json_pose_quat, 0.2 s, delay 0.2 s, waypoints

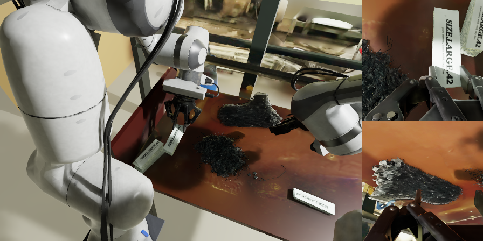R 483 -112 124, 34 45 -83, -79 61 1, 72. L 369 221 94, -51 -1 -86, -2 100 0, 35. Camera -119 12 731, 61 25 -75, 37 -93 -1
{"right": {"position": [0.483, -0.112, 0.124], "rotation": [0.261, -0.420, 0.859, 0.132], "gripper": 0.072}, "left": {"position": [0.369, 0.221, 0.094], "rotation": [0.264, 0.011, -0.964, 0.003], "gripper": 0.035}}

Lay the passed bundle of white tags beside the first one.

{"right": {"position": [0.484, -0.112, 0.124], "rotation": [0.261, -0.423, 0.858, 0.129]}, "left": {"position": [0.430, 0.163, 0.101], "rotation": [0.281, 0.140, -0.949, 0.024], "gripper": 0.000}}
